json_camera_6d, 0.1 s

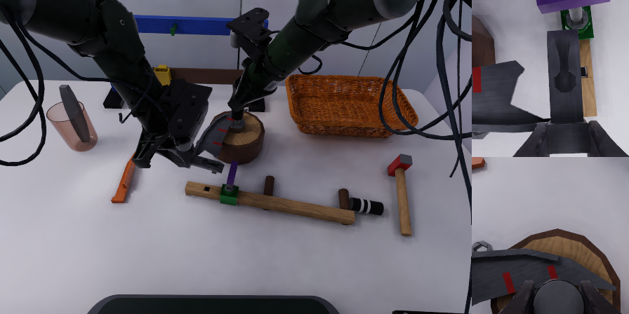R 7 -113 505, -48 32 82, 53 -64 56, 26. L -91 -4 456, 31 67 68, -25 75 -62, 24. Camera 439, 3 -65 -76
{"right": {"position": [0.007, -0.113, 0.505], "rotation": [-0.699, -0.703, -0.133, 0.534, -0.637, 0.556], "gripper": 0.026}, "left": {"position": [-0.091, -0.004, 0.456], "rotation": [0.919, -0.022, -0.393, -0.247, 0.745, -0.619], "gripper": 0.024}}

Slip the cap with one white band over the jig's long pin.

{"right": {"position": [0.007, -0.103, 0.514], "rotation": [-0.702, -0.703, -0.114, 0.536, -0.627, 0.565], "gripper": 0.000}, "left": {"position": [-0.091, -0.004, 0.456], "rotation": [0.920, -0.022, -0.392, -0.247, 0.745, -0.620], "gripper": 0.000}}
